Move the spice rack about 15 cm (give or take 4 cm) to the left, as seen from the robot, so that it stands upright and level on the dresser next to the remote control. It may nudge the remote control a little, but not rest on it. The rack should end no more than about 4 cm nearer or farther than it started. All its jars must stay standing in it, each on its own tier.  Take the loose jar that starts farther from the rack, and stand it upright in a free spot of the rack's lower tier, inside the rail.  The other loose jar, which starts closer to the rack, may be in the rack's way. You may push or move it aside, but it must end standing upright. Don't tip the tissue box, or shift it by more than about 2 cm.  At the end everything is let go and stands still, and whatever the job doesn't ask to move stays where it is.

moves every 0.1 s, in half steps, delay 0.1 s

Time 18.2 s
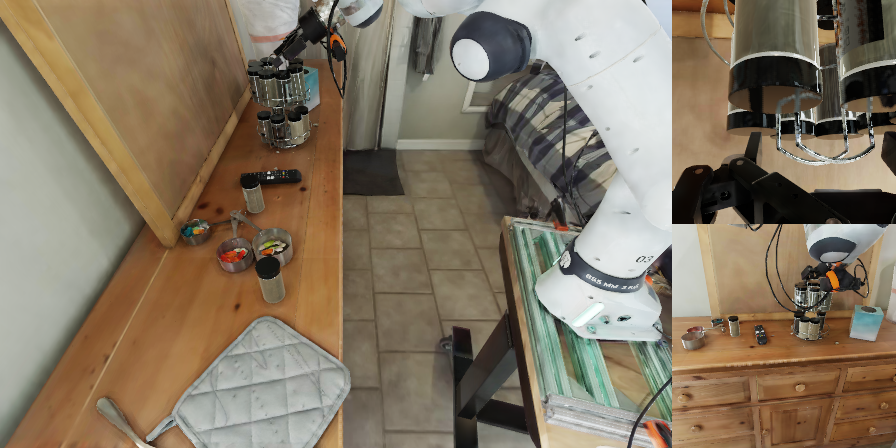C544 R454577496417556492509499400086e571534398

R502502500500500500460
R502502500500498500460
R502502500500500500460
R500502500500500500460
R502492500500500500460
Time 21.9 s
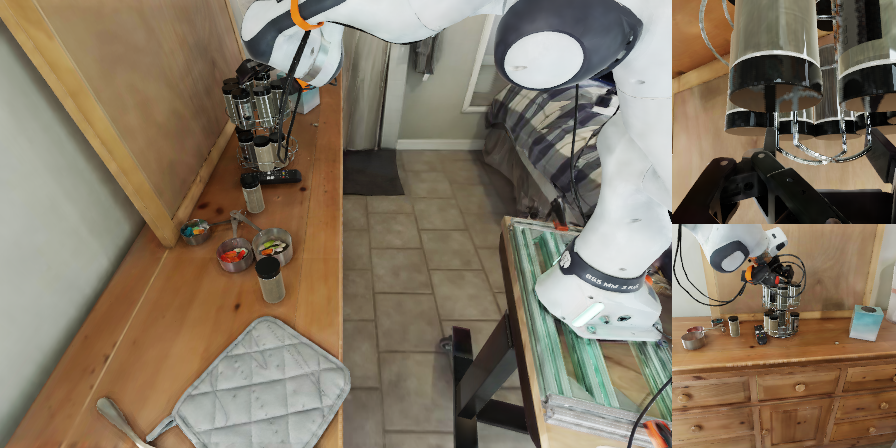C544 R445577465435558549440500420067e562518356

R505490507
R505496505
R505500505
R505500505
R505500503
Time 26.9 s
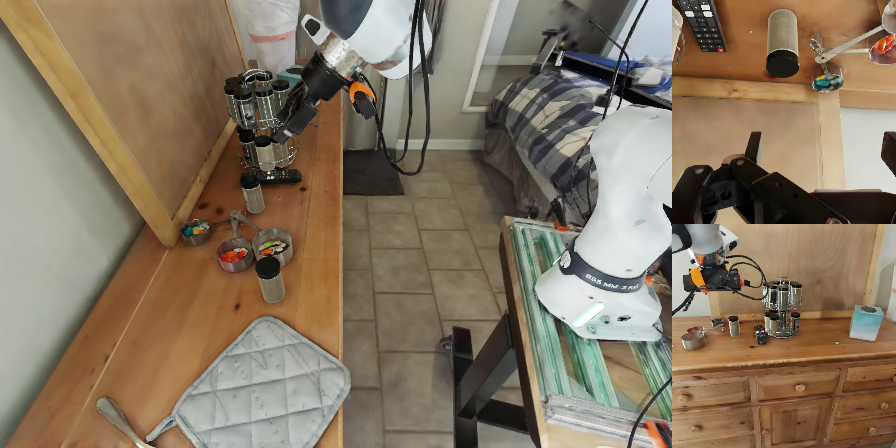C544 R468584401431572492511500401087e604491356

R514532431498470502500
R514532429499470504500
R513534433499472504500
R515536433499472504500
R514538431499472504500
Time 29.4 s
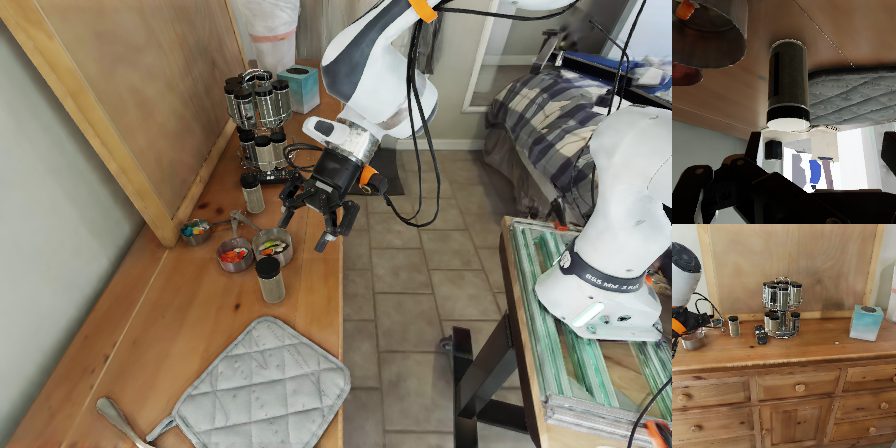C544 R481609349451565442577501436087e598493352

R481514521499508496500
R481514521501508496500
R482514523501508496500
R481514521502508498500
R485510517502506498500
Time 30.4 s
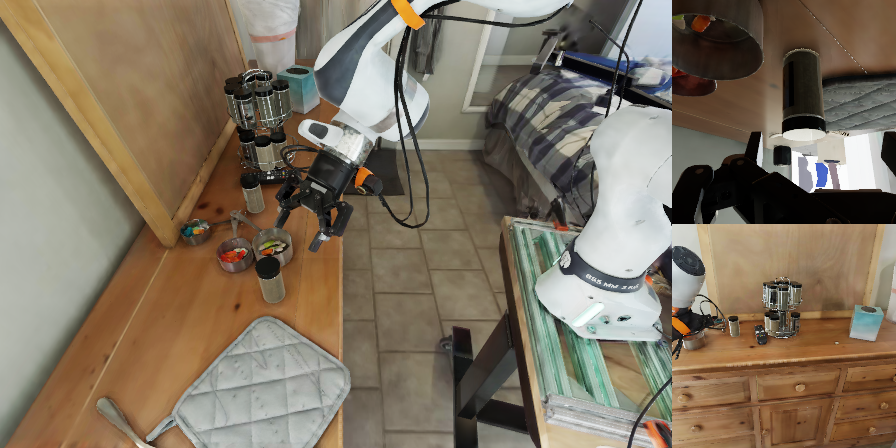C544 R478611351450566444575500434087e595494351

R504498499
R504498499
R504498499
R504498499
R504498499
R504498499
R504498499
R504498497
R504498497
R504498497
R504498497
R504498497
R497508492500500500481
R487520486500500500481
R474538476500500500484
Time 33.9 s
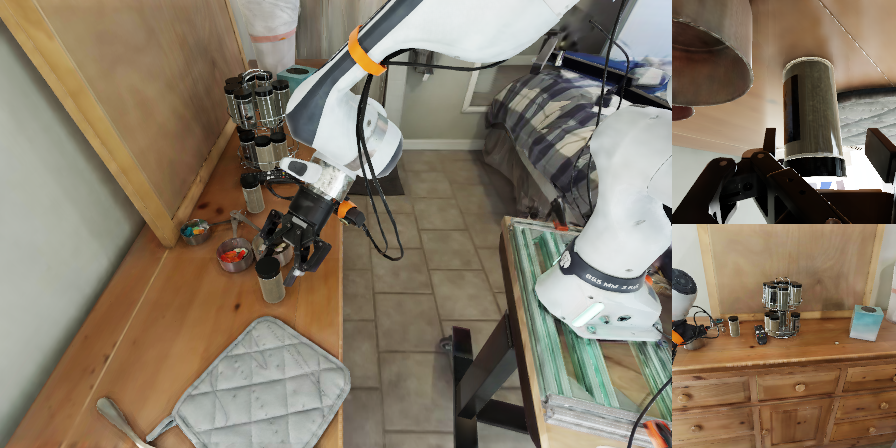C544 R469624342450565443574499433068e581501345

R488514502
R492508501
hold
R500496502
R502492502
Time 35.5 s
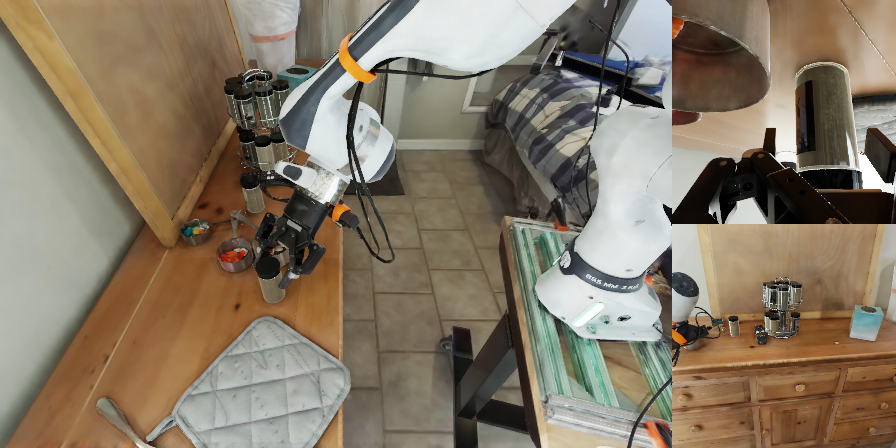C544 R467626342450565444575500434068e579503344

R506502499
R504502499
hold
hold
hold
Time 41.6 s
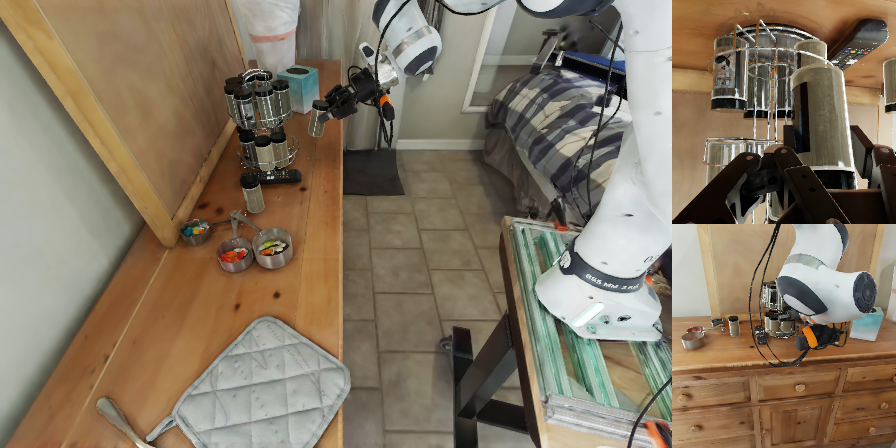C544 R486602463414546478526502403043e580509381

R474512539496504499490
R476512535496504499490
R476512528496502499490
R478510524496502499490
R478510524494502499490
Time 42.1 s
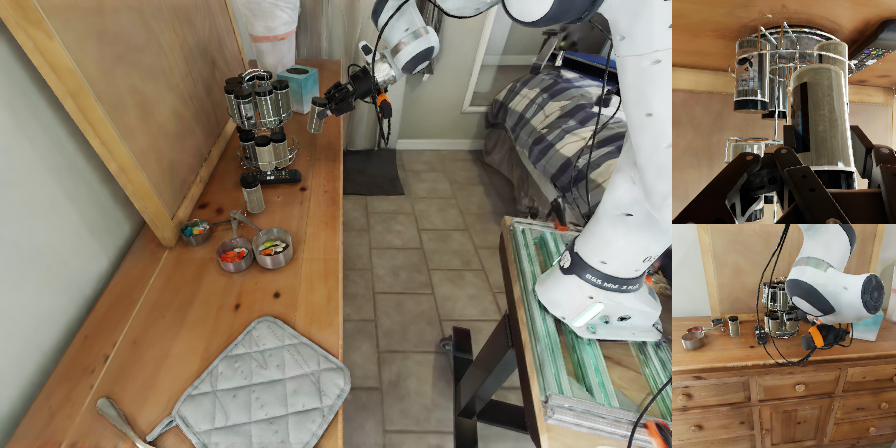C544 R485603468413545480523502403043e579512384

R478510526494504499490
R479510522496502499490
R480512516
R480512512
R481510507
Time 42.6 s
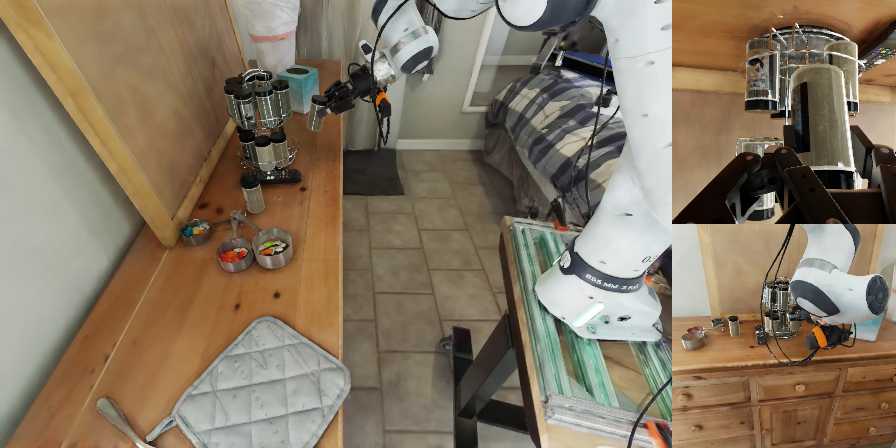C544 R485603471413545481522502403043e578513385

R481510505
R481510505
R483510505
R489510504
R494506503
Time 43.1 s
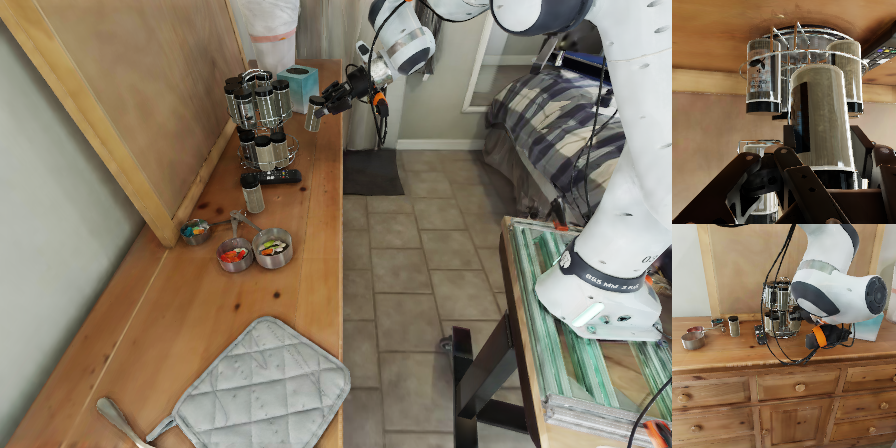C544 R483604472413545480522501403043e577515386

hold
R502496502
R502494502
R504494499
R504496497
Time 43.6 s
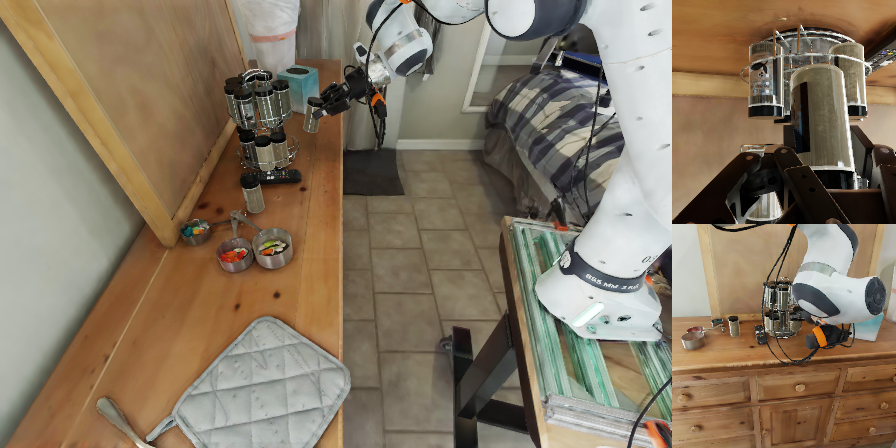C544 R482604472413545480522500403043e576516386

R502498498
R502498498
R502498498
R502498498
R502498498
R502498498
R502498498
R502498498
R502498498
R502498498
R502498498
R502498498
R499500496499500504490
R495504495496500511490
R491506493495500519490
R489512494496500523490
R489518498497500521490
R488524500498500523490
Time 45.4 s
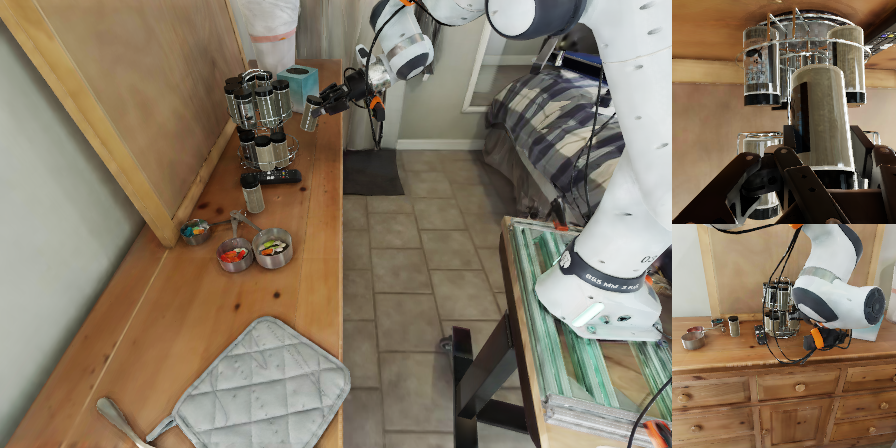C544 R481603471410537479522498402043e576516387

R484524501498500525490
R486524500500500522490
R486526500500500522490
R484526501500500522490
R486524500499500520490
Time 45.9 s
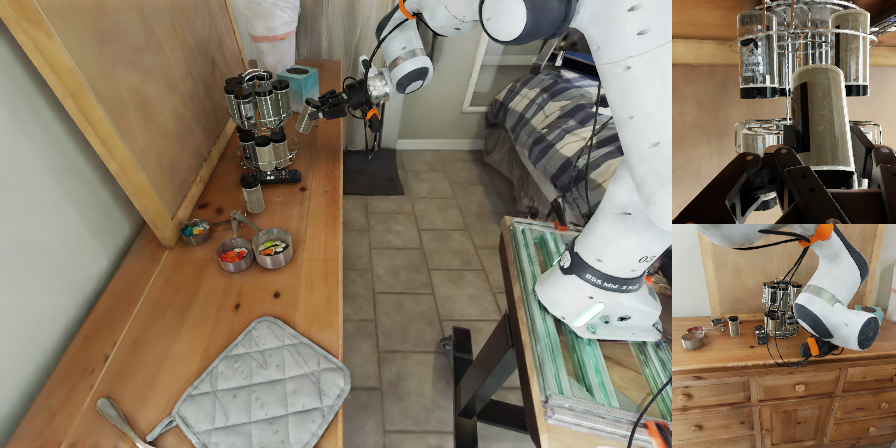C544 R479604470405524479522498402043e576519391

R484526503499500518490
R484526503501500516490
R480526503501500516490
R483526505502498512490
R481526505501498508490
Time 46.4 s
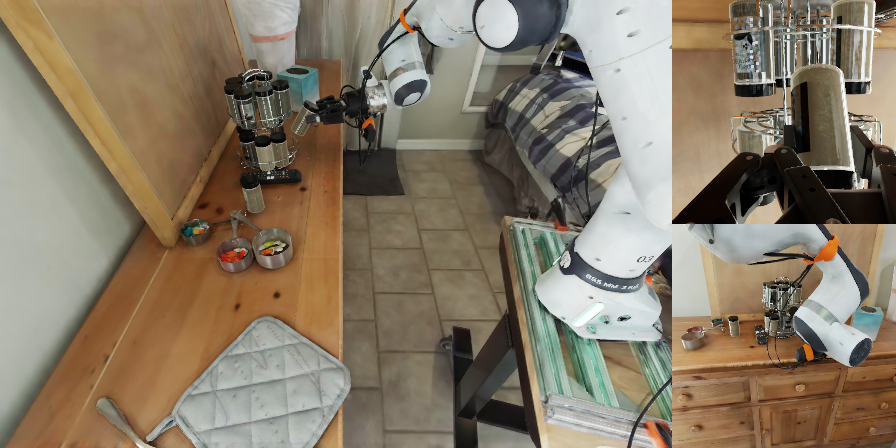C544 R477605468403513478522498402043e575522394

R479528508
R475526508
R475528506
R475532508
R477534508
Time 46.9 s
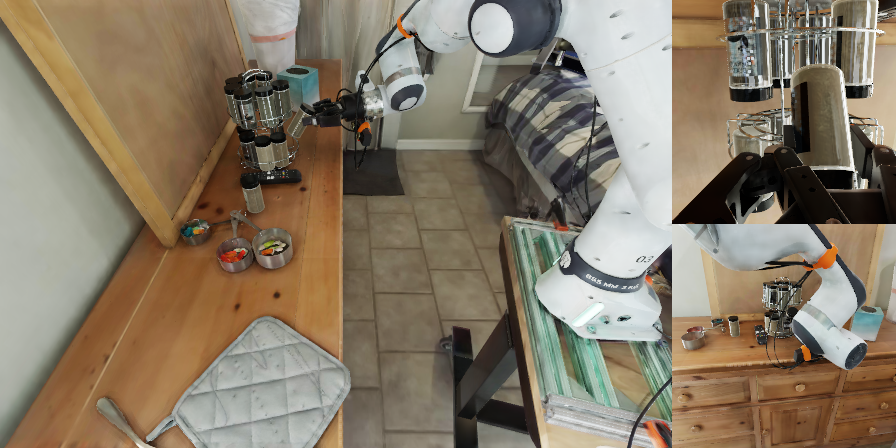C544 R474606467403510477522498403043e574524395

R477538510
R479536510
R482538511
R482538511506502497490
R482540511506502497490
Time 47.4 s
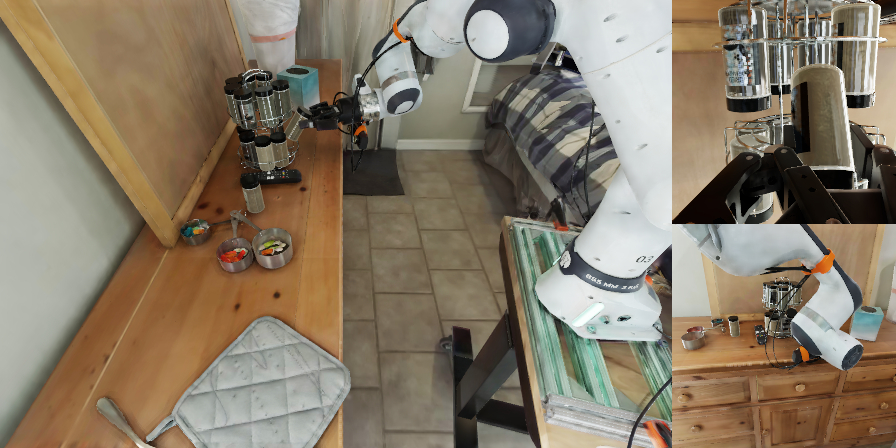C544 R472608467403510477523498403043e573526395

R482538511506502497490
R482542513507502493490
R480544514508502488490
R482542513508502488490
R481538509509502482490
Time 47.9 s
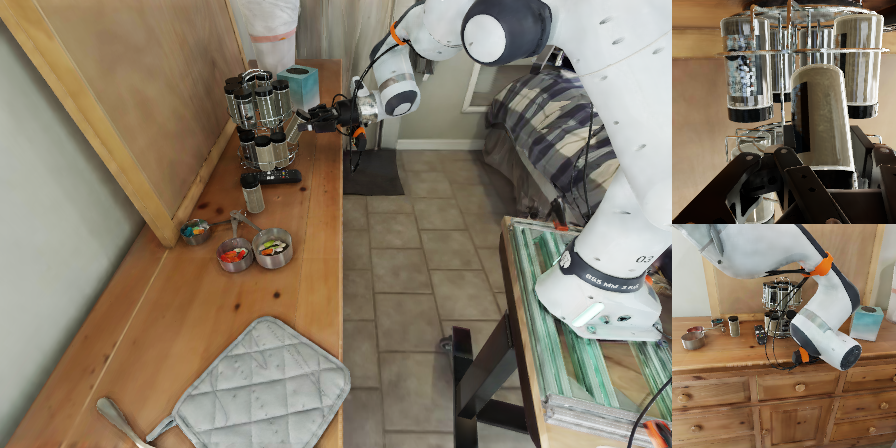C544 R471610467403511477523498403043e572527395

R483538507508500478490
R487536504509500472490
R489530504509500468490
R490524504508500466490
R490516504508500466490
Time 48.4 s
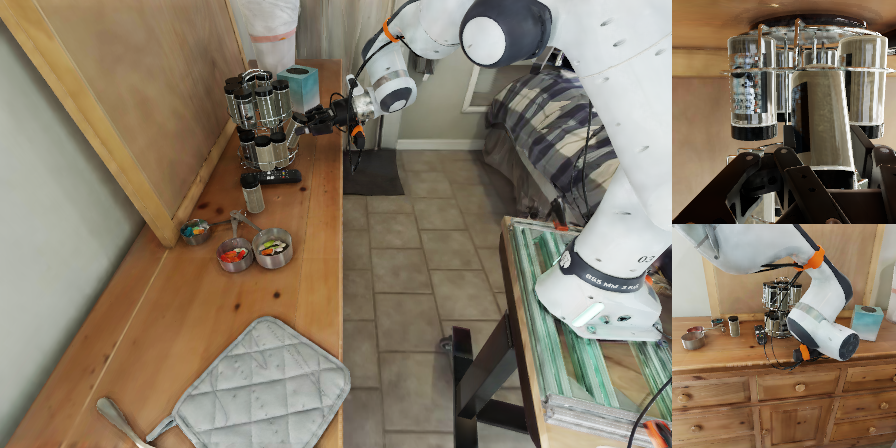C544 R469614467405522478522500403043e571527393

R492514503508502466490
R495514505507502468490
R494516503507502468490
R492518503507502468490
R493520505509502468490
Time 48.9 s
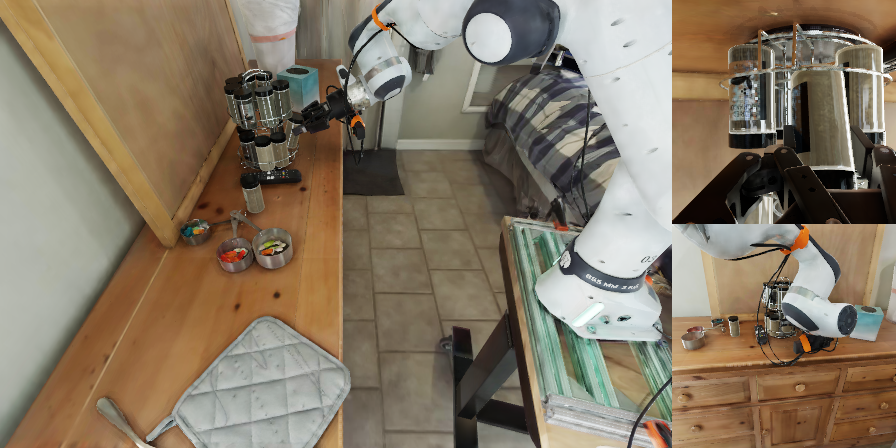C544 R468614467410538479523499403043e569524388

R491520506509502468490
R489522506509502468490
R489524506509502468490
R489528506509502470490
R489530508509502472490
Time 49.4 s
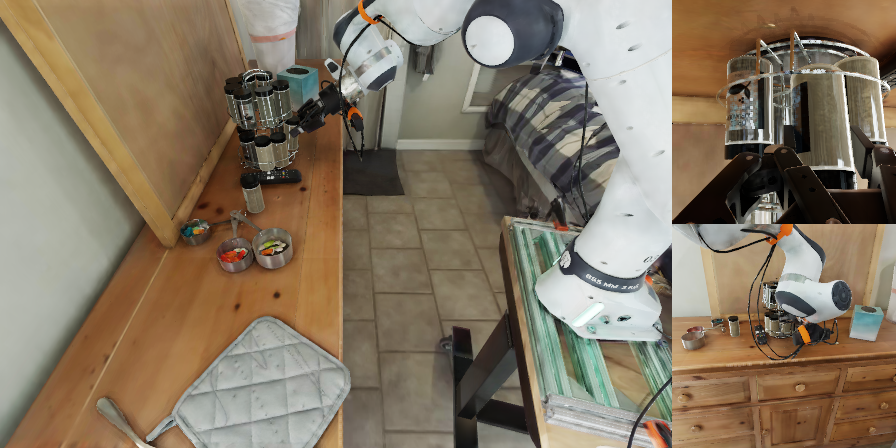C544 R466615466418553480523499403043e567524385

R490534510508502476490
R490538512508502478490
R490538514507502481490
R491542516507502485490
R491542516506502489490
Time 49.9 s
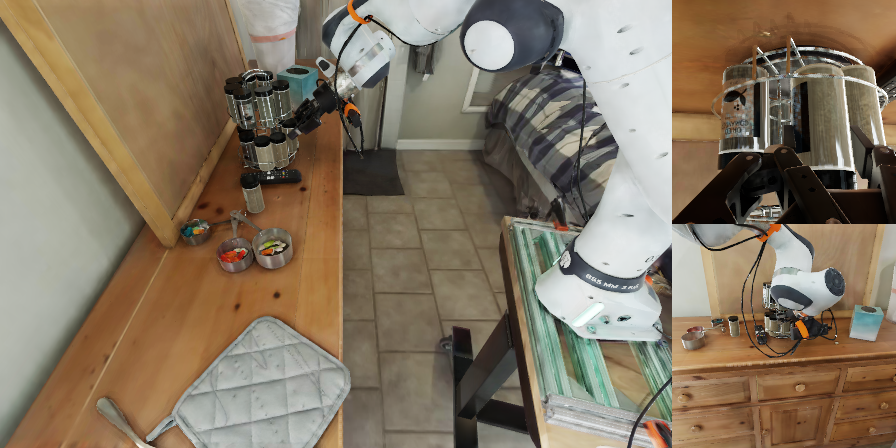C544 R465617465423561481523498403043e566524382

R493538517507502491490
R493532515505502491490
R493526515505502493490
R493524515505502493490
R493522515505502493490
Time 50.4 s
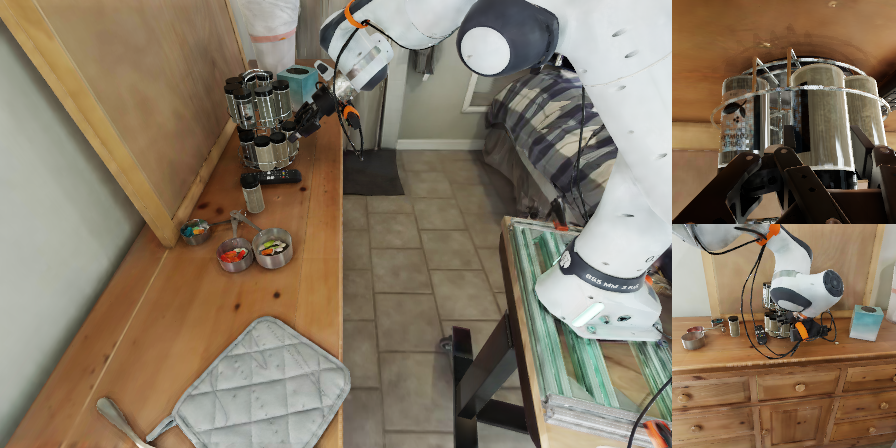C544 R465619465424563481523498403043e565525382

R494522515505502493490
R494520513505500493490
R495516509503500495490
R497508507
R500506502
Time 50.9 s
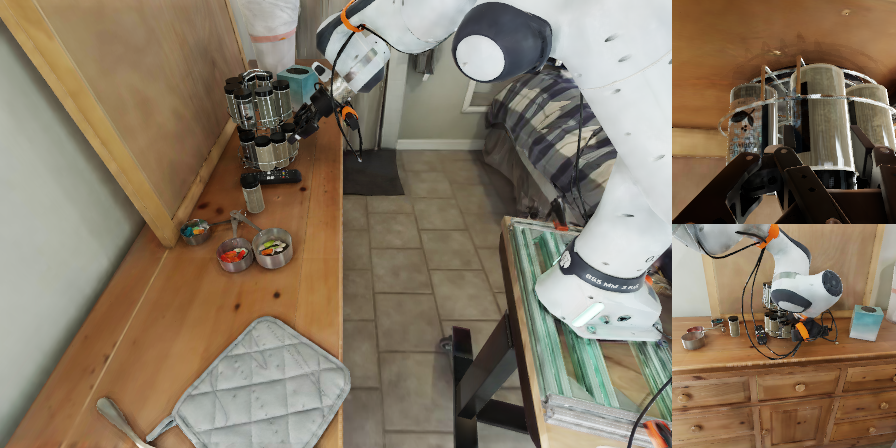C544 R464621467426565483522499402043e564527383

R502506500
R504504497
R504504497
R504504497
R504504497
R504504497
R504504497
R504504497
R504504497
R504504497
R504504497
R504504497
R504504497
R504504497
R504504497
R500500500
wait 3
R500500500500500500514
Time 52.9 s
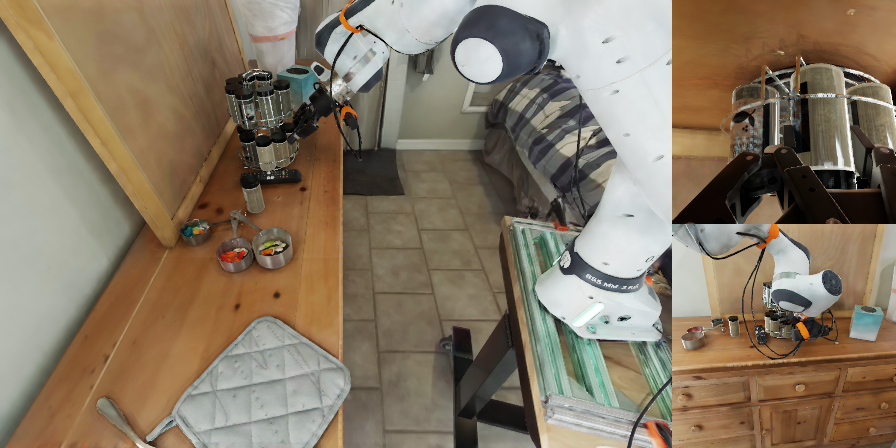C544 R463621467426565483522500402043e563528383

R500500500500500500511
R500500500500500500511
R498494500500500502506
R503480504
R511468506
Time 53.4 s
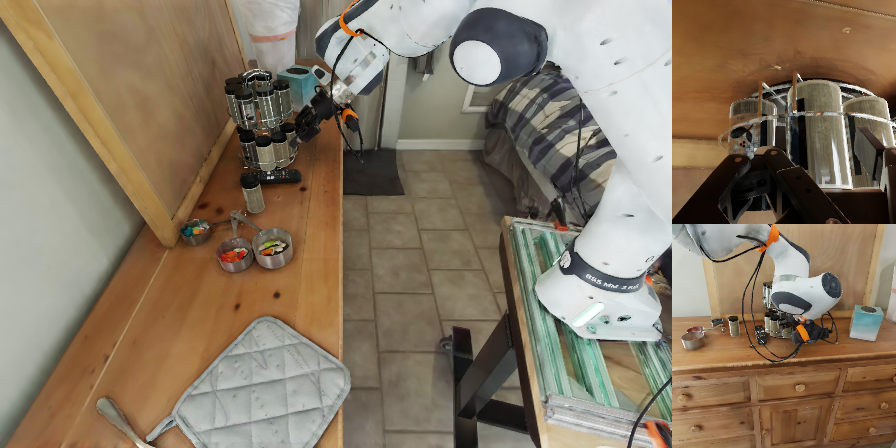C544 R465624467427566483522499402054e563528383

R532456511
R553446513
R571436512
R576430507499498506500
R573432500497496509500
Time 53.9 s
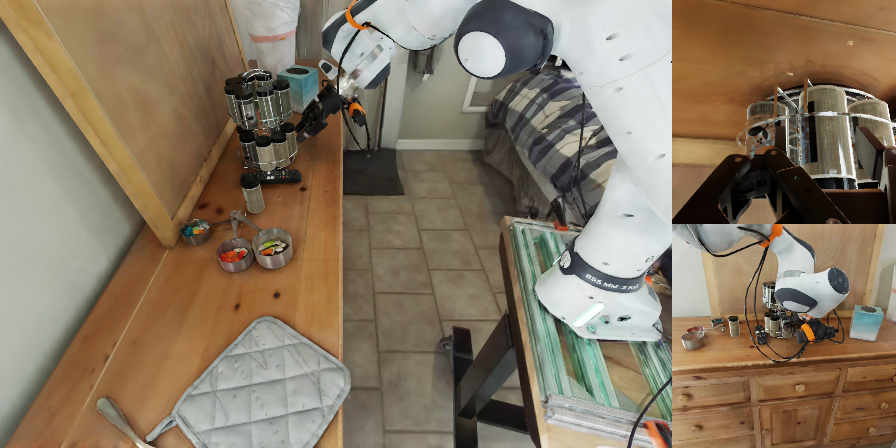C544 R471621471428568486520500402054e565526383

R553442489497494509500
R544450484497492509500
R538456483497492509500
R534460486497492509500
R531460489497494509500
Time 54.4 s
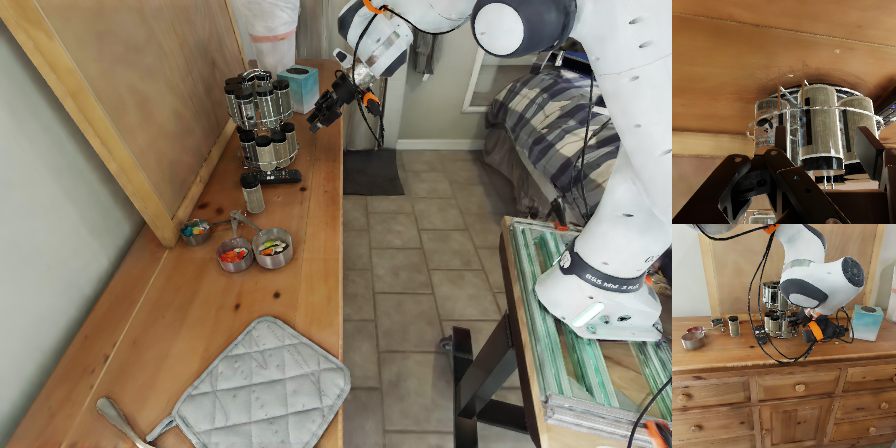C544 R480615473428568486519500402054e570519383

R529460489499494508500
R522462488499494508500
R520462486499492508500
R520462488499492508500
R522462488499492508500
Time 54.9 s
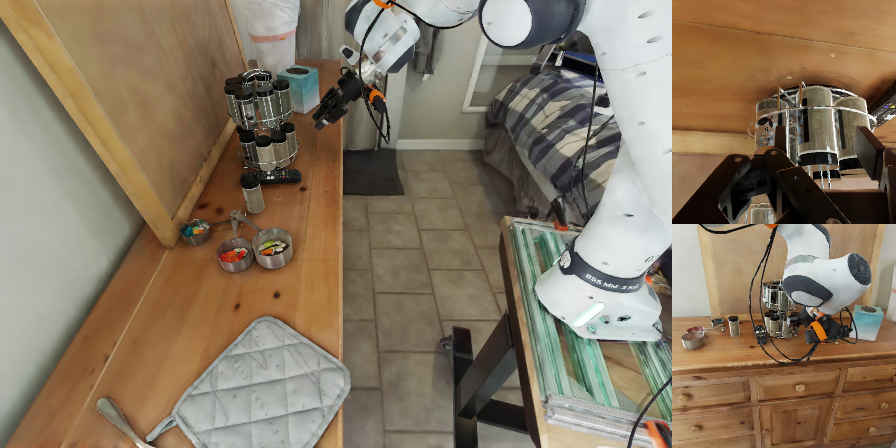C544 R484613474428568486519500402054e572517383

R518464489499494508500
R514468487497494509500
R510470486497494509500
R506472487499492508500
R506472487499492508500
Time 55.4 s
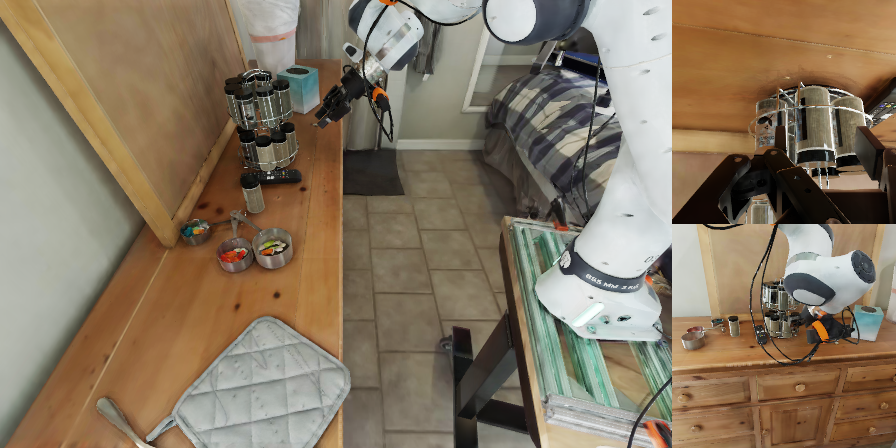C544 R486612474428568486519499402054e573516383

R504472487499494508500
R505474491499496506500
R505480493
R503490495
hold
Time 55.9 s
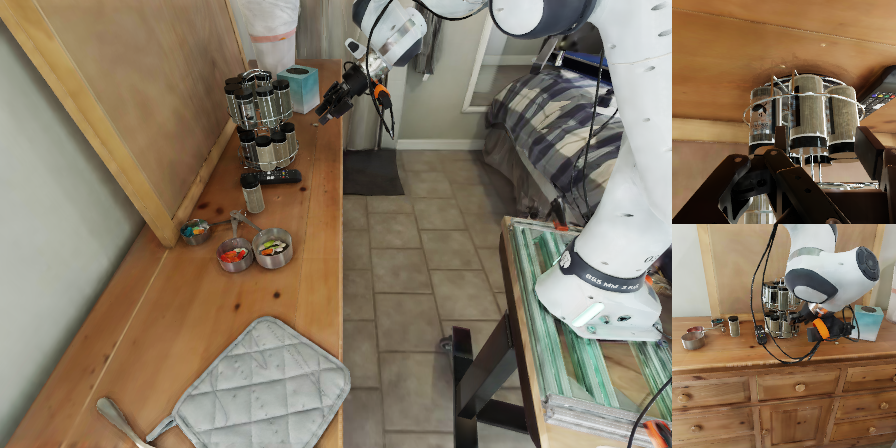C544 R487609473426565484521500402054e575514382

R500504498
R498506500
R496506501
R496504501
R496504503
R496504503
R497504505
R497504505
R497504505
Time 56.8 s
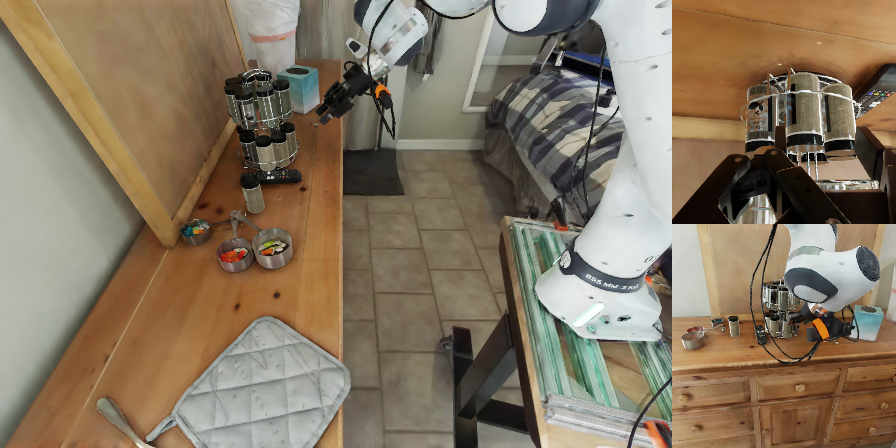C544 R487609472426565483522499402054e576514382

R499504504
R499504504
R499502504
R499502504
R499502504
R499502504
R499502504
R497500505
R497500505
R499500504
R498500502
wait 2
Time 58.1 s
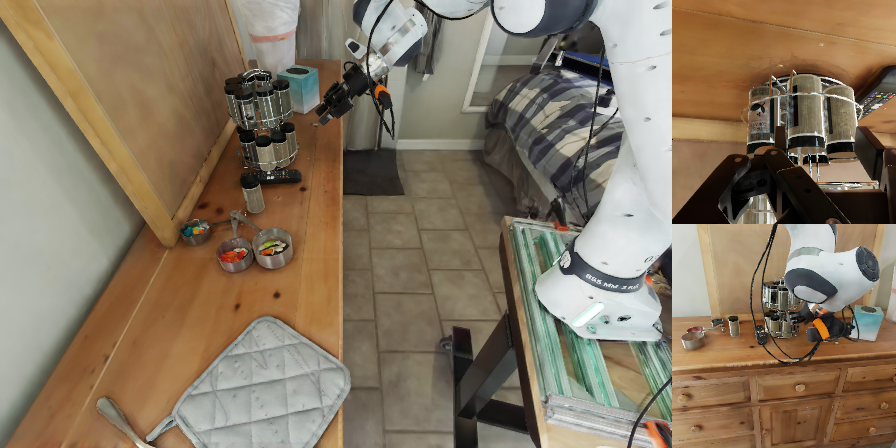C544 R487609472426565483522500402054e575514382

hold
hold
hold
hold
hold
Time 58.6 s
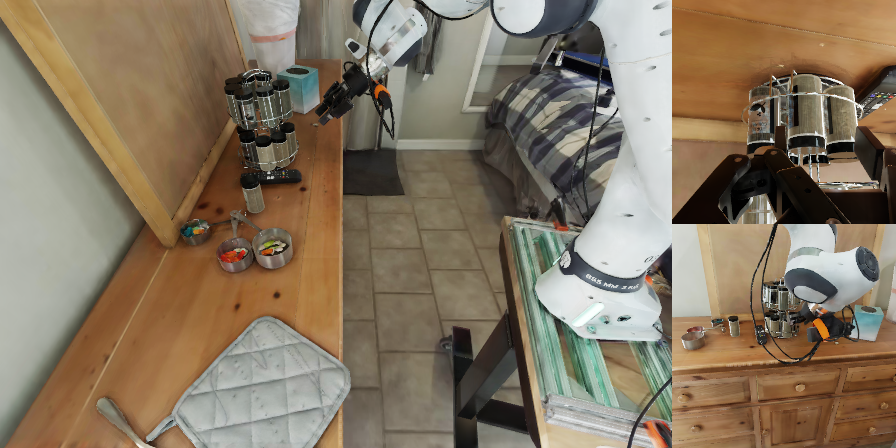C544 R487609472426565483522500402054e575514382

hold
hold
hold
hold
hold
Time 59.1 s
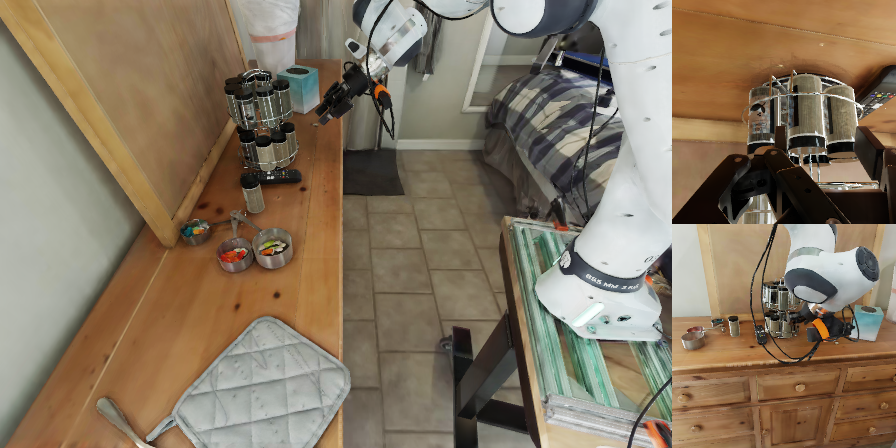C544 R487609472426565483522500402054e575514382

done
